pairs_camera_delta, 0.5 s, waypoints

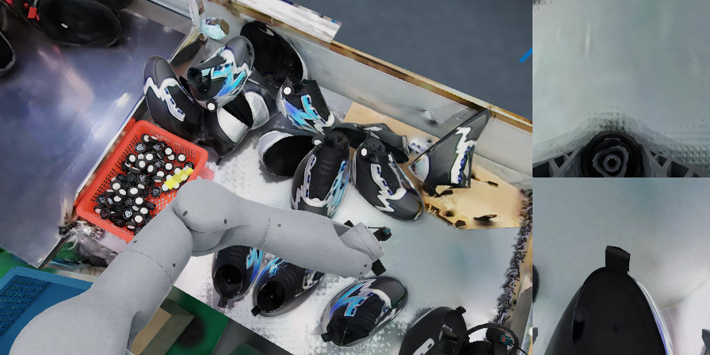R 416 328 801, 19 -10 98, 95 28 -15, 82. L 255 180 992, 33 12 94, 54 79 -29, 29. Camera 992, 0 -34 -94

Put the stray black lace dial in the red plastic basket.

R: position x=+0 y=+0 z=+0 grip=+1 | L: position x=-4 y=+3 z=+0 rotation rx=-0.2 ry=-0.6 rz=+0.3 grip=+9
